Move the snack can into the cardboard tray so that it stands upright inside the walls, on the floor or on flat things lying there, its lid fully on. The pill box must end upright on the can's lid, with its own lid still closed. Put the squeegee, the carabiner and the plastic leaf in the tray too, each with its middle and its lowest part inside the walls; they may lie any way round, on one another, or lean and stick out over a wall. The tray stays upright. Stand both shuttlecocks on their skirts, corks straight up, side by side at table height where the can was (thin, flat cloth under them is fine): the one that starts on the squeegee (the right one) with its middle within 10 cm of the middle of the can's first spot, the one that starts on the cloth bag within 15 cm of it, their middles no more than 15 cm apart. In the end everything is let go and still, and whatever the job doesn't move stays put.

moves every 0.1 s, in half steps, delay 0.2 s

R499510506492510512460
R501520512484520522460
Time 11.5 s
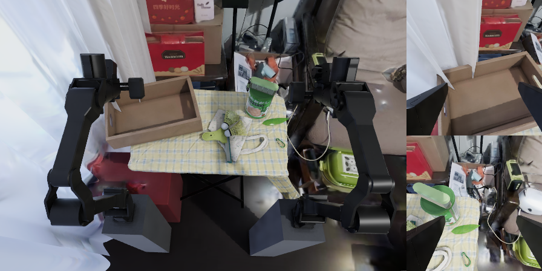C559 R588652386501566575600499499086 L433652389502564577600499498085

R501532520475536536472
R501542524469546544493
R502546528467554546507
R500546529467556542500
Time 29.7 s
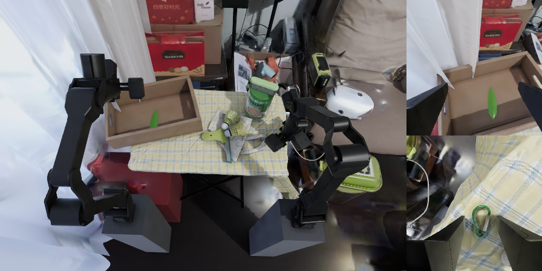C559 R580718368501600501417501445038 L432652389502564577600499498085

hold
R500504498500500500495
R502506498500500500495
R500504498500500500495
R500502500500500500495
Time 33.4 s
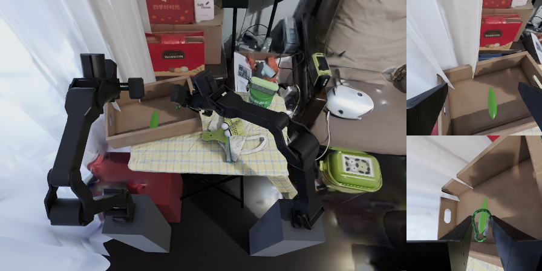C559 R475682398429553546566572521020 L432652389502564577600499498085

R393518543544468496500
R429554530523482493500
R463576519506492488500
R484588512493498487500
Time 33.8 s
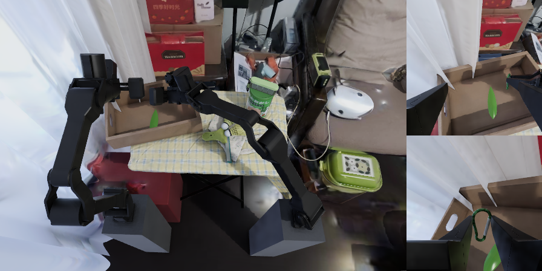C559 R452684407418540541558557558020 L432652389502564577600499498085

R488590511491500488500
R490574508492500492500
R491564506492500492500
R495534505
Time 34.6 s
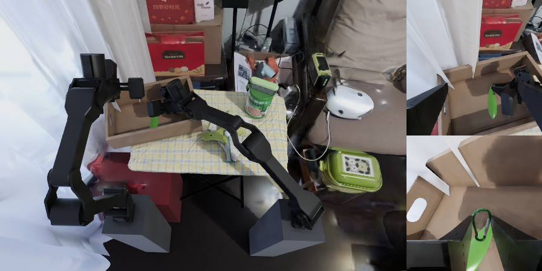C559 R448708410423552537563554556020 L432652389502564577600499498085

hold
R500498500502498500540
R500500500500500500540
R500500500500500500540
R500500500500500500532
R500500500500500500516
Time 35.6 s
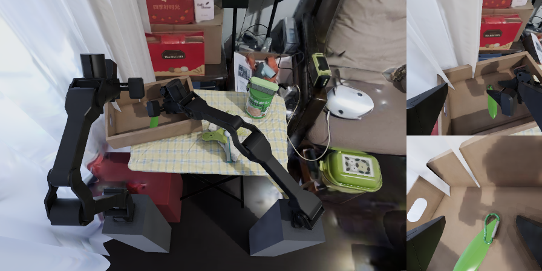C559 R448708410423552537563554556086 L432652389502564577600499498085

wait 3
R503470497503500503500
R505442495506500509500
R510404492511500514500
R512380489514500515500
R547388481517504513500
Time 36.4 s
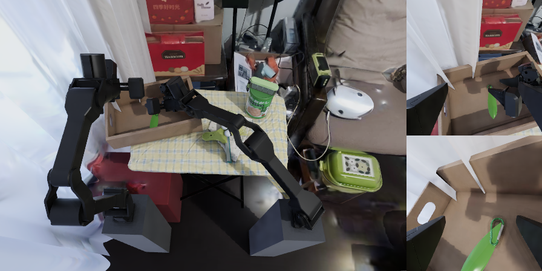C559 R448700409421547539561554558086 L432652389502564577600499498085

R579410476520510508500
R611458473520516499500
R627496471519520494500
R635514472516520490500
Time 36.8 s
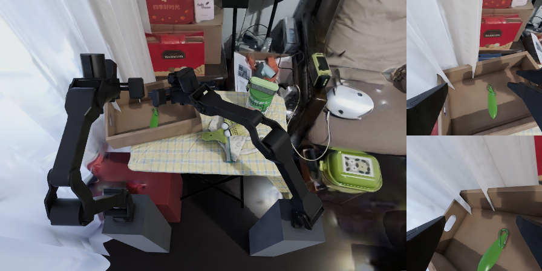C559 R459679406419536547559552562086 L432652389502564577600499498085

R635516472516520488500
R632510468516520490500
R630512469516520488500
R633512470515520486500
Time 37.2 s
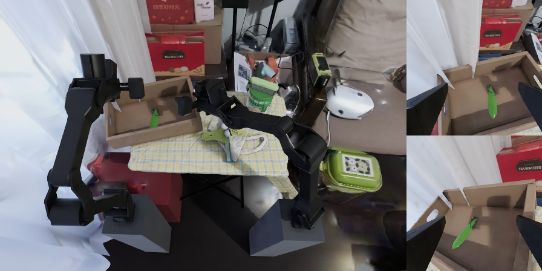C559 R486679400429534561570540559086 L432652389502564577600499498085

R635512470515522486500
R635514470513522487500
R633512470511520487500
R632512468511520485500
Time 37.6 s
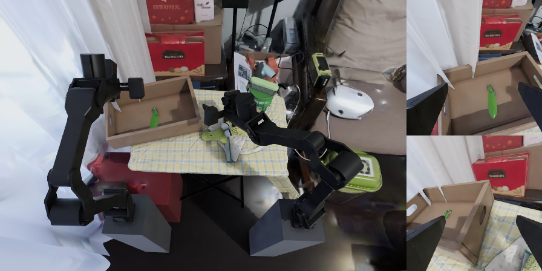C559 R513680393441532574581527552086 L432652389502564577600499498085

R634512468513520483500
R634514468511522483500
R635512470511522483500
R628516475509520484500
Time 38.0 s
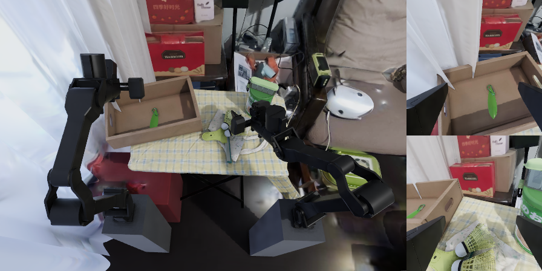C559 R540681386456531584590514542086 L432652389502564577600499498085

R627522482509520484500
R578528509506512488500
R530532534503506493500
R502518528
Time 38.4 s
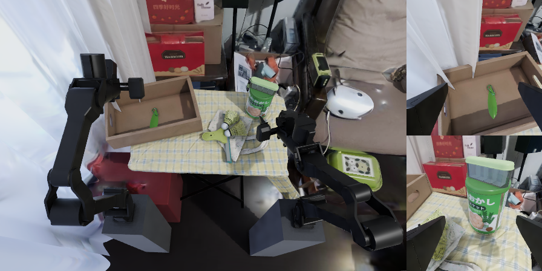C559 R564684382471529591596502530086 L432652389502564577600499498085

R502506510
hold
hold
hold
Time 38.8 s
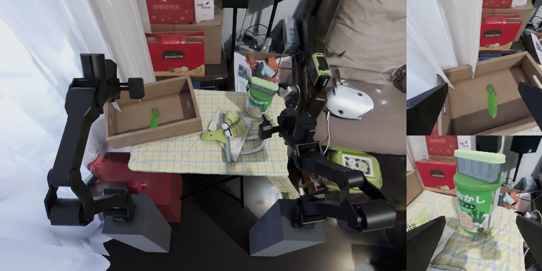C559 R566687386473529592596500528086 L432652389502564577600499498085

R494502520
R488502538
R484500555
R482500564
R482502557
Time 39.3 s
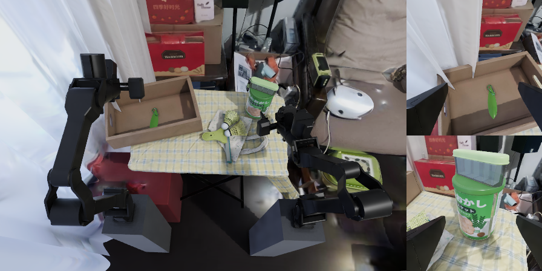C559 R565688391473529592596500528086 L432652389502564577600499498085

R486502548
R488506540
R490502537
R495500522
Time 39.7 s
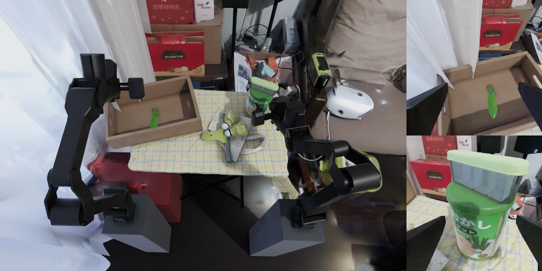C559 R562688402473529592596499529086 L432652389502564577600499498085

R497502507
hold
hold
hold
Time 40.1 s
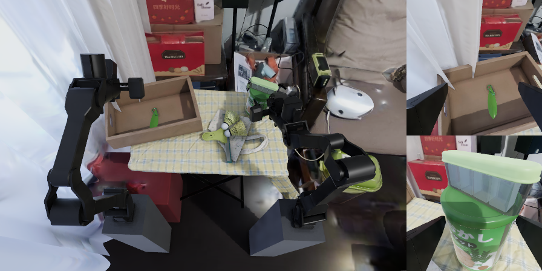C559 R561689406473529592596499529086 L432652389502564577600499498085

R500502500500500500495
R500502498500500500495
R500502498500500500492
R500500500500500500495
R500502500498500500492
R500498500500500500495
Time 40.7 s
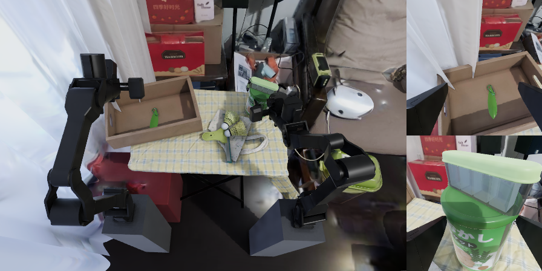C559 R561689406473529592596499529083 L432652389502564577600499498085

R502500500500502500495
R500500500500500500506
hold
hold
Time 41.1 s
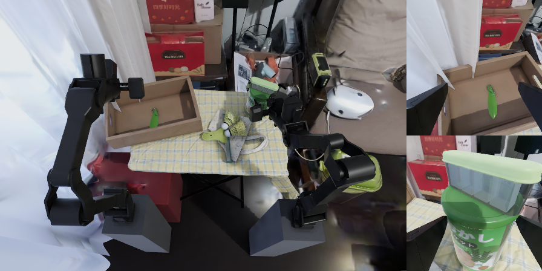C559 R561689406473529592596499528082 L432652389502564577600499498085

hold
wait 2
R500472500500500500490
R500444500
R492412502
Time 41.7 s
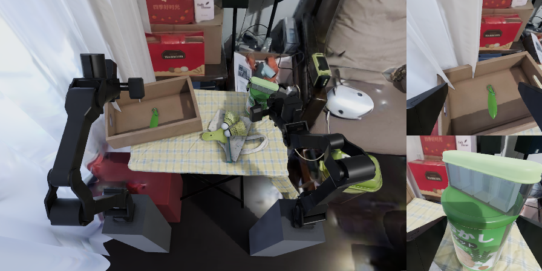C559 R561688406473530592596500528082 L432652389502564577600499498085

R486392501502498500487
R466390504502492500494
R448398506502488502494
R422418509502484502494
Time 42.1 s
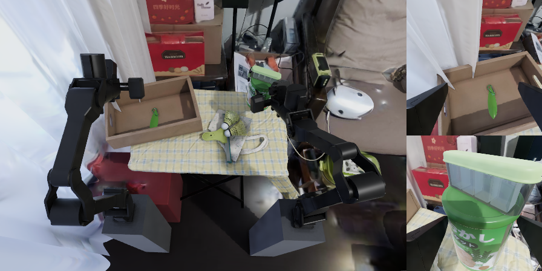C559 R559672406473530591596499529080 L432652389502564577600499498085

R406436509500482502490
R394460510500480500490
R390474513500478500490
R388484511500476500490
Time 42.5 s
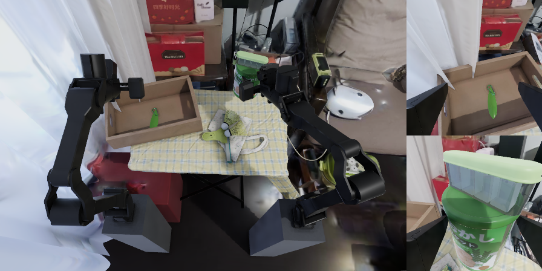C559 R542658408462530587591500540080 L432652389502564577600499498085

R388484511502476502490
R388486511502478502490
R386488513502478500490
R388490513502478500490
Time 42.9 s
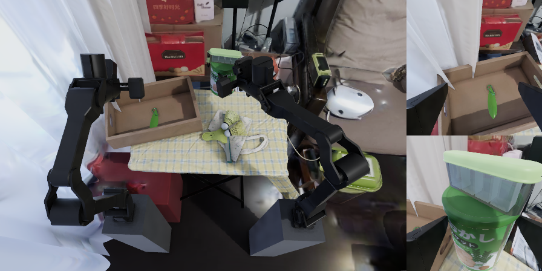C559 R520656411449531580584500554080 L432652389502564577600499498085

R388494511500478500490
R388498511500480502490
R390502513500480502490
R398524511500484502490
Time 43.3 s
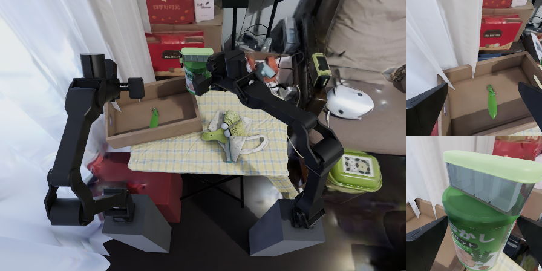C559 R497656414437531571575500566080 L432652389502564577600499498085

R410542510502486502490
R442570507502492500490
R470584505
R490590502
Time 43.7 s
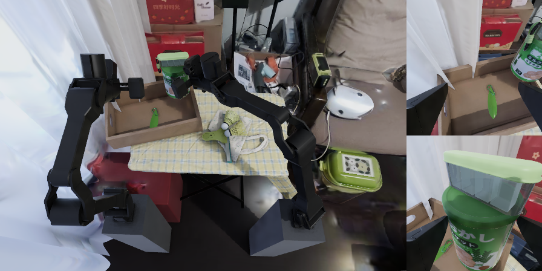C559 R477664415430531564567501574080 L432652389502564577600499498085

R496590501
R500574502
R500558502
R500536502
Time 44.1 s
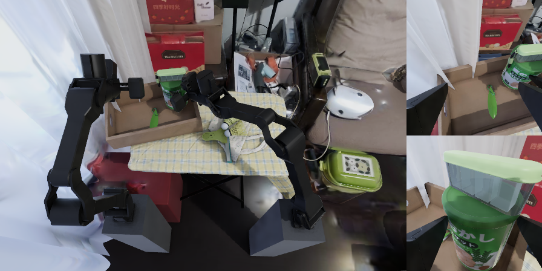C559 R475683415429532563567500575080 L432652389502564577600499498085

R500520502
R500514500
R502508498
R502510500
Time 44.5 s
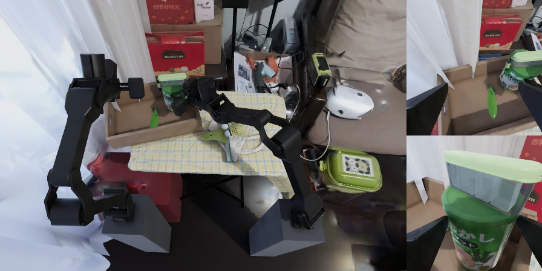C559 R475687415429529564567500575080 L432652389502564577600499498085

R502510500
R502508500
R502508500
R502506502
R502506502
R500504500
R500504498
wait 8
R500502500500498500514
R500502500500498500507
R500502500498500500505
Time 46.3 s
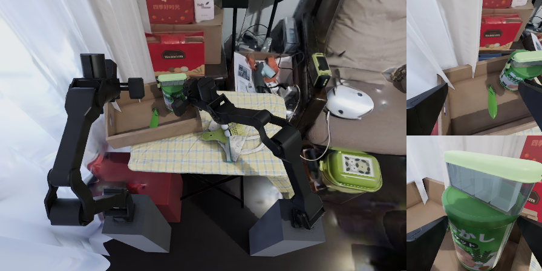C559 R475687415428528564566500575080 L432652389502564577600499498085

R498494500
R496480501
R498488502
R519490483
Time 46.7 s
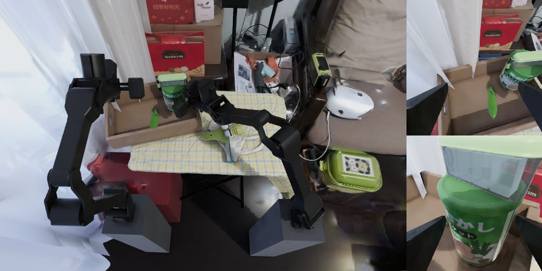C559 R475691415429532563566500575086 L432652389502564577600499498085

R539490465
R560476448
R572462437502498498500
R575462440508492472500
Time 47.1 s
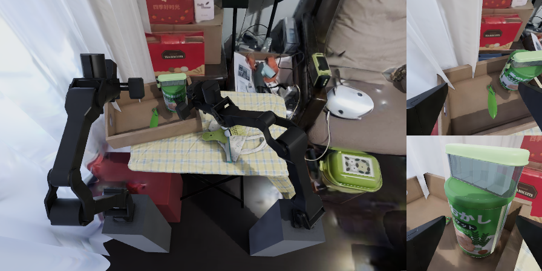C559 R480688410429531563567500574086 L432652389502564577600499498085

R573472449512488446500
R558486464514480433500
R548500475511476432500
R541502483510470434500
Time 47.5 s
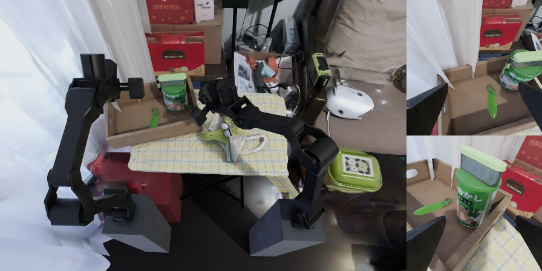C559 R494681399433544560559481579086 L432652389502564577600499498085

R539508483508466435500
R538510485506462437500
R540516487504460438500
R538520485501454442500
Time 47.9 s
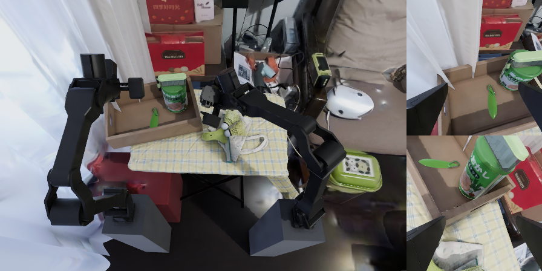C559 R502681395446568549524457587086 L432652389502564577600499498085

R538522485498452445500
R539526483492448446500
R541526483491446449500
R539528483488444456500
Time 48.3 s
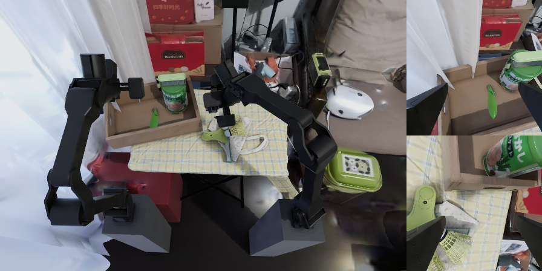C559 R510685392463587533477457588086 L432652389502564577600499498085

R537528483484442458500
R536528486481442463500
R534526486480444468500
R528524488483454477500
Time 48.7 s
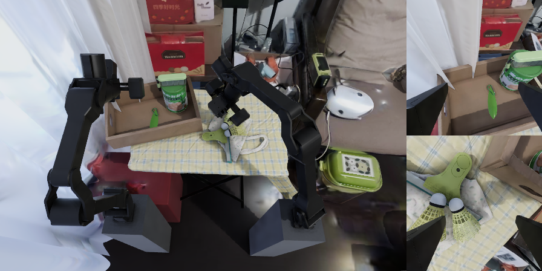C559 R517691388481598511434479572086 L432652389502564577600499498085

R523518491486466485500
R511506495494482493500
R502502500498494498500
hold
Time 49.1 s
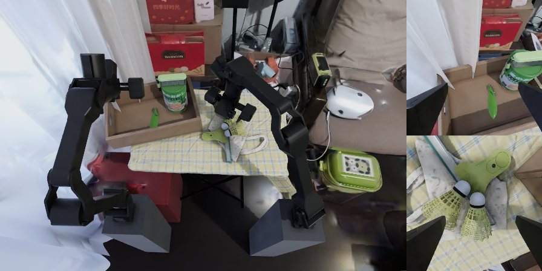C559 R523695386494600496414497551086 L432652389502564577600499498085

hold
hold
hold
R498508498500502498460
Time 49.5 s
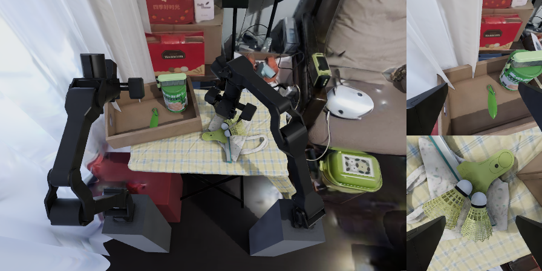C559 R523695386495600496413497550086 L432652389502564577600499498085

R498516498499504494460
R495522497498502492461
R496522499499502494483
R498524498499502494500
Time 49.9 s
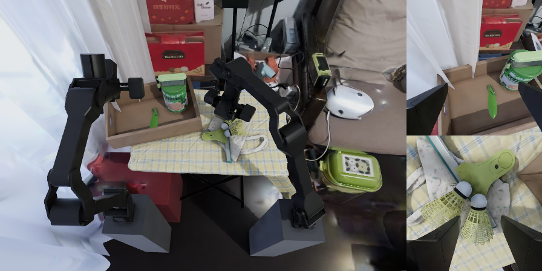C559 R522697385496600495414499551038 L432652389502564577600499498085

R498530498499504494500
R498534498
R498538498499502496500
R500538500
